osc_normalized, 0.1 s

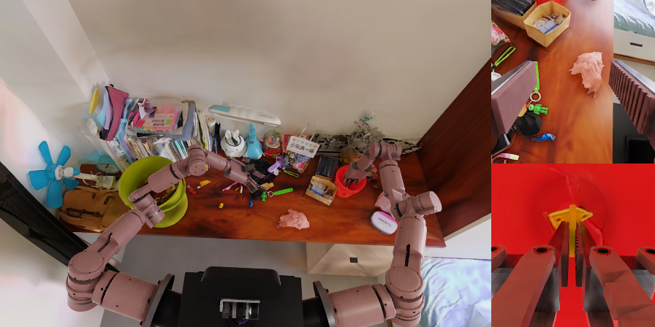R 568 -476 69, 6 1 -100, -10 -99 -1, 4. L 451 -59 270, 2 -74 -67, -98 -14 12, 61. Camera -101 -16 1301, 53 3 -85, 5 -100 0

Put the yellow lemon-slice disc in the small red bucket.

[-0.006, -0.003, -0.007, 0.000, 0.000, 0.000, 0.99, 0.000, 0.000, 0.000, 0.000, 0.000, 0.000, -0.51]
